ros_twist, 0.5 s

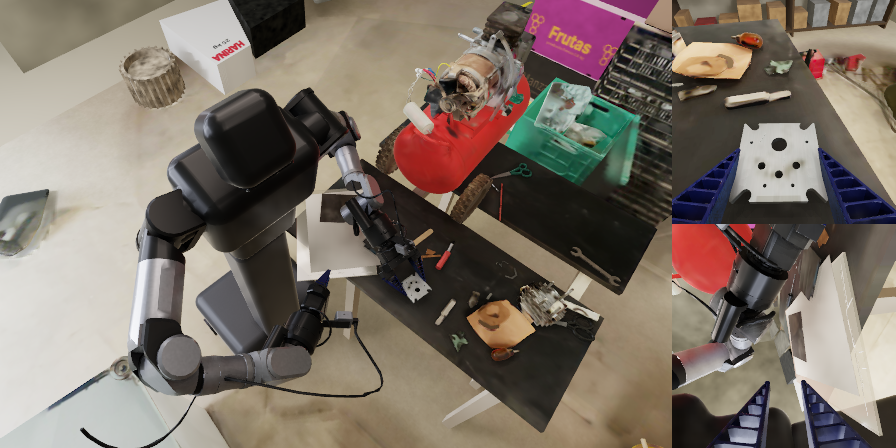R 221 40 124, -38 89 -26, 10 -24 -97, 29. L 385 228 35, 92 -12 -38, -13 -99 0, 70. Camera 586 -287 1151, -39 38 -84, 69 72 1

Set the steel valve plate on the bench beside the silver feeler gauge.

right_twist: {linear: {x: 0.000, y: 0.000, z: 0.000}, angular: {x: 0.00, y: 0.00, z: 0.00}}
right_gripper: {position: 0.029}
left_twist: {linear: {x: 0.019, y: -0.005, z: -0.027}, angular: {x: -0.01, y: 0.01, z: 0.02}}
left_gripper: {position: 0.056}
